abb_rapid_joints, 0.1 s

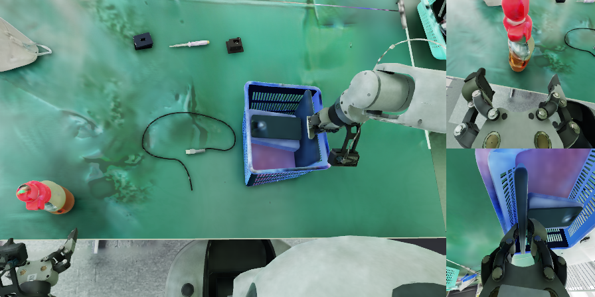R joints 13 -57 -35 -93 -131 -39 -35, 402 -131 112, -1 16 -99, -1 99 16, 17. L joints 44 7 46 -106 -4 9 71, 145 526 126, 87 15 -47, 17 -99 0, 115. Camera 151 195 853, 26 -10 -96, -3 -100 10
T_ROB_R: MoveAbsJ [13.2,-56.5,-35.1,-93.0,-130.8,-39.3,-34.8], vmax, fine, tool0;
T_ROB_R: g_MoveTo 17.0;
T_ROB_L: MoveAbsJ [44.2,6.6,45.8,-106.5,-4.3,9.2,71.4], vmax, fine, tool0;
T_ROB_L: g_MoveTo 115.3;

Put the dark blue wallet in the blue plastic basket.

T_ROB_R: MoveAbsJ [14.8,-56.2,-34.3,-94.3,-130.1,-41.1,-35.2], vmax, fine, tool0;
T_ROB_R: g_MoveTo 29.0;
T_ROB_L: MoveAbsJ [41.2,6.4,41.4,-106.5,-5.0,10.0,64.8], vmax, fine, tool0;
T_ROB_L: g_MoveTo 107.8;
